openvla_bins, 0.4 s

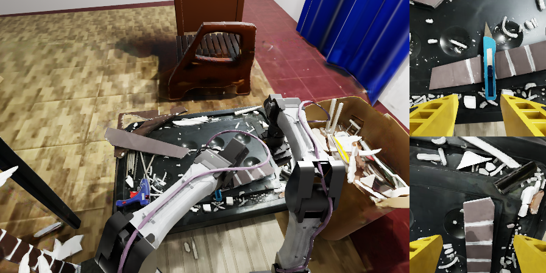R 250 63 810, 13 60 79, 35 72 -60, 75. L 27 145 726, -5 26 96, 99 -10 8, 45. Camera 785, 0 -63 -78

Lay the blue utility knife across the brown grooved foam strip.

done
